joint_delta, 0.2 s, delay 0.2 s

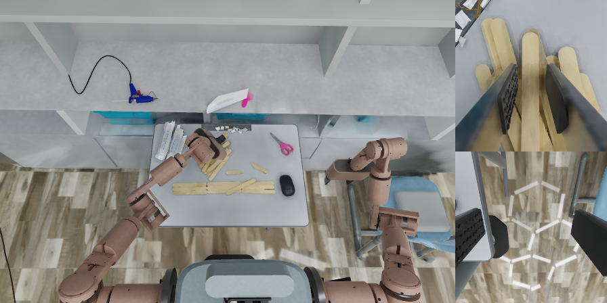R joints -52 65 91 -104 31 138 8, 432 -424 133, 3 0 -100, -1 -100 0, 82. L joints -137 -103 145 -51 -28 62 4, 636 51 28, 33 -32 -89, -79 -60 -8, 25. Camera 27 51 1311, 42 -2 -91, -1 -100 2

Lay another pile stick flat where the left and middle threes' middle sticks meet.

R499497502500501499498500 L501500514504500493489499
